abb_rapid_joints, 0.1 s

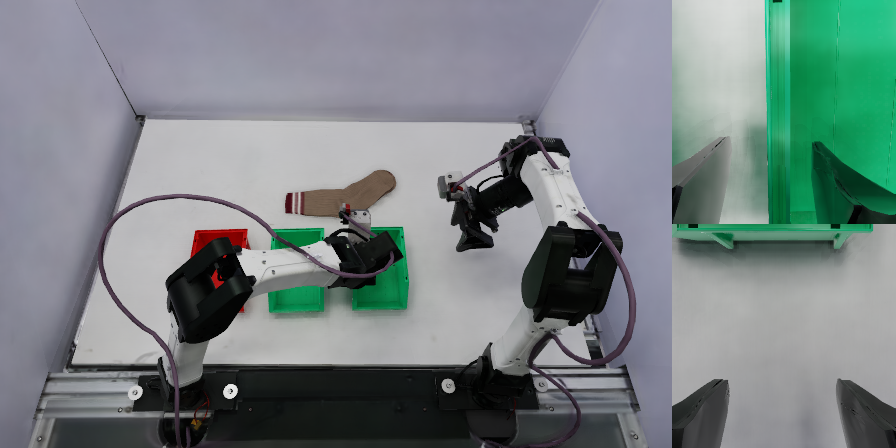R joints -6 101 87 -86 -40 -99, 294 -258 145, -6 65 -75, 100 1 -7, 62. L joints -63 113 78 -36 -31 -56, 251 -34 43, 60 -2 -80, -1 -100 1, 44. Camera -177 12 946, 52 -1 -85, -1 -100 1
T_ROB_R: MoveAbsJ [-6.4,101.2,86.5,-85.8,-39.9,-99.4], vmax, fine, tool0;
T_ROB_R: g_MoveTo 62.1;
T_ROB_L: MoveAbsJ [-63.2,112.6,78.2,-35.8,-31.4,-56.4], vmax, fine, tool0;
T_ROB_L: g_MoveTo 43.9;

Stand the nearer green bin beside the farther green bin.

T_ROB_L: MoveAbsJ [-63.2,112.2,78.6,-33.8,-31.9,-56.1], vmax, fine, tool0;
T_ROB_L: g_MoveTo 61.7;
